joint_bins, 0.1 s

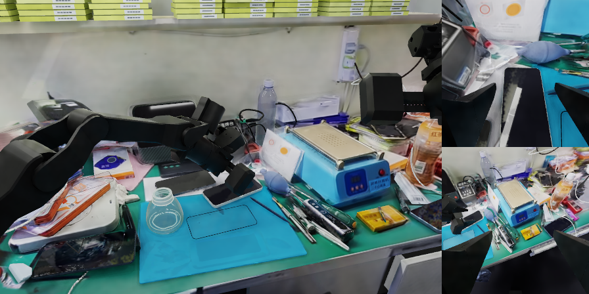R joints 0 70 75 -45 0 -1, 351 -309 293, 76 0 -65, 1 -100 2, 86. L joints -30 148 124 -21 15 15, 547 -54 47, 46 -56 -69, -78 -63 -1, 83. Camera -71 -80 453, 88 10 -46, 12 -99 0

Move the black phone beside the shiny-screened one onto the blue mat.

128 128 128 128 128 128 255 128 129 127 130 128 128 247
